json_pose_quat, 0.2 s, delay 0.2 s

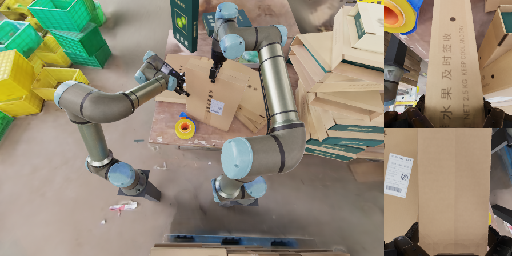R 476 -108 719, 0 0 -100, -94 34 0, 88. L 522 19 544, -29 -82 -50, 94 -34 0, 74. Camera -170 -31 1363, 47 3 -88, 7 -100 0
{"right": {"position": [0.476, -0.108, 0.719], "rotation": [0.001, 0.573, -0.819, 0.000], "gripper": 0.088}, "left": {"position": [0.522, 0.019, 0.544], "rotation": [0.288, 0.706, 0.499, -0.412], "gripper": 0.074}}

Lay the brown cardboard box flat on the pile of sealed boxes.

{"right": {"position": [0.476, -0.108, 0.714], "rotation": [0.001, 0.573, -0.819, -0.001]}, "left": {"rotation": [0.287, 0.706, 0.499, -0.413], "gripper": 0.034}}
